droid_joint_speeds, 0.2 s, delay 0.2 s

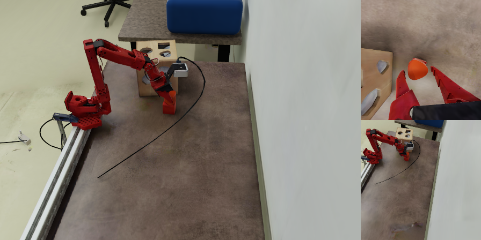R joints -23 -4 37 32 89, 211 94 66, 38 15 -91, 33 -94 -1, 49. Camera 341 -739 728, -8 74 -67, 99 11 -1

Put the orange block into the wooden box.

[0.04, 0.02, 0.00, -0.01, -0.01, 0.80]
